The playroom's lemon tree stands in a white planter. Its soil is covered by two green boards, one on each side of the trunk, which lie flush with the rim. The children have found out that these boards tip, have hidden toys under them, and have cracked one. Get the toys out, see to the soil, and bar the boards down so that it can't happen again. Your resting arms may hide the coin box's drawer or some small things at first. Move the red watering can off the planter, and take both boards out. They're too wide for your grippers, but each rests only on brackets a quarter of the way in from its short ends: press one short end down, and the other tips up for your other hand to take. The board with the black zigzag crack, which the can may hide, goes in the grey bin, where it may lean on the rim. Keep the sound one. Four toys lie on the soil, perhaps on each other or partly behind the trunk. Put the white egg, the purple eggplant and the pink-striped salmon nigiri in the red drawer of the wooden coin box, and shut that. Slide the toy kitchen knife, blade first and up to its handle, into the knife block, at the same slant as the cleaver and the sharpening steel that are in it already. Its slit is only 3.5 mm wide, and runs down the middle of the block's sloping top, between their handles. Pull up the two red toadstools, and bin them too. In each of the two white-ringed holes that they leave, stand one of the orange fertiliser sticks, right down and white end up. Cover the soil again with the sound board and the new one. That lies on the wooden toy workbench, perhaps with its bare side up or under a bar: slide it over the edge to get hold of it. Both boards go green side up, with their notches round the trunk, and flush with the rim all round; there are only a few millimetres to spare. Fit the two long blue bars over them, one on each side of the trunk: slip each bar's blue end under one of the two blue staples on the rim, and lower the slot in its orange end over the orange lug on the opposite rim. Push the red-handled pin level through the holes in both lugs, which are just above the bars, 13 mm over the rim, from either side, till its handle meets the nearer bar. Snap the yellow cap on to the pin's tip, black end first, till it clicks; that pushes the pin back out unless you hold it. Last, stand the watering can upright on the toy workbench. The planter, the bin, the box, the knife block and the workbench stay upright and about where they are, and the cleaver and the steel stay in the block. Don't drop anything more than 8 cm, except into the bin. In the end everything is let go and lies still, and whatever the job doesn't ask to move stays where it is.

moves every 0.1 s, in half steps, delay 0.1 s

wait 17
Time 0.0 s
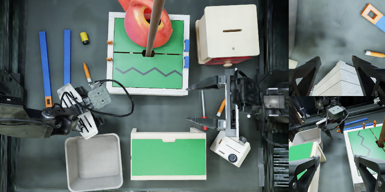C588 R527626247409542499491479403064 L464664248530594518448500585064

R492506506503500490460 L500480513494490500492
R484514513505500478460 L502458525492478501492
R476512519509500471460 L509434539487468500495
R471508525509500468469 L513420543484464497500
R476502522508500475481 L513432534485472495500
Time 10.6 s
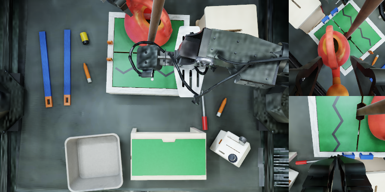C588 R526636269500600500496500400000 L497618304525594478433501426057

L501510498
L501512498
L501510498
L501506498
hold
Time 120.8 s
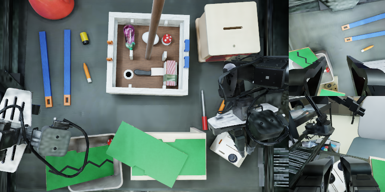C588 R565628217526531408597497526011 L437625237501600499516501599041

R492494501
R492494501
R492494501
R493494502
R493494502
R492494501
R492494501
R493494502
R492494501
R492494501
R492494501
R489490501
R485488503
R489492501
R492494501
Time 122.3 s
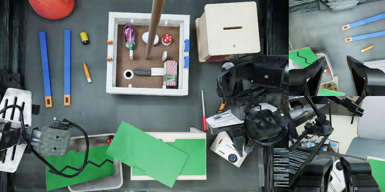C588 R563627217525531408597497526011 L437625237501600499516501599041

R498498499
R504500498
R503500500
hold
R504500498
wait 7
R500504500
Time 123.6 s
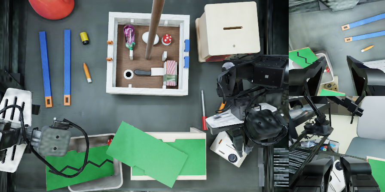C588 R563627217525531408597497525011 L437625237501600499516501599041

R500508500
R500510500
R500512500
R500514500
R502516501
R502516501
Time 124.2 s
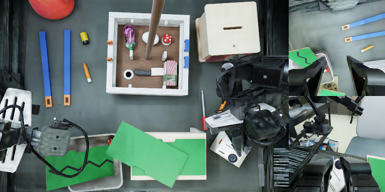C588 R563629217524531408597498525011 L437625237501600499516501599041

R502516501
R499514502
R499514502
R502518501
R502520501
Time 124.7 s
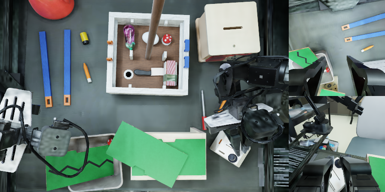C588 R563630217524530408597498525011 L437625237501600499516501599041

R500520503
R503520503
R502520504
R502520504
R505520504
R505520504
R505520504
R503520503
R503520503
R505518504
R505520504
R503520503
R503520503
R505500504
R505480504
R516480506504488498500
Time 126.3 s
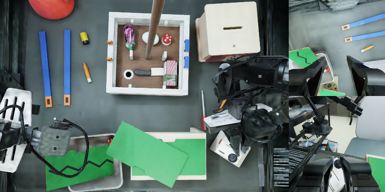C588 R563630217524530408597498525011 L437625237501600499516501599041

R526484507503480500500
R526490507502478501500
R525494505500478503500
R519496506502480504500
R516498506502482504500
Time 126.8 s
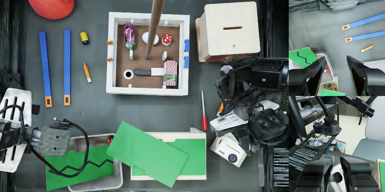C588 R569628218535530411593496536011 L437625237501600499516501599041

R512498505502486501500
R510498503500488503500
R506498502500488503500
R506498502500490503500
R503500503502492501500
